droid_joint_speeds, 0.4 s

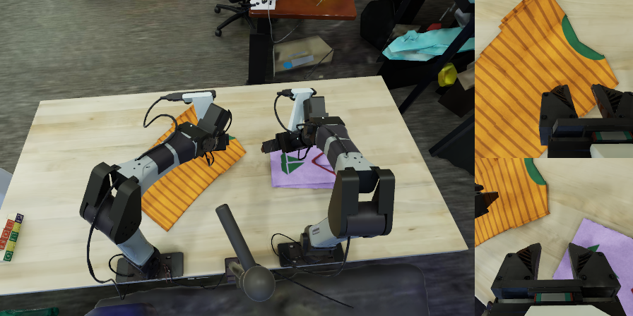R joints -3 86 59 -42 -33 -14, 334 -163 93, 33 52 -79, 37 -84 -40, 47. L joints -38 99 74 -36 -19 -31, 379 37 105, 56 -2 -83, -2 -100 1, 39. Camera -112 -20 851, 48 -3 -87, -8 -100 -1

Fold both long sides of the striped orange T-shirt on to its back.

[0.34, 0.25, 0.23, 0.11, 0.21, 0.12, 0.48, 0.04, -0.20, -0.15, -0.12, 0.19, 0.32, 0.58]
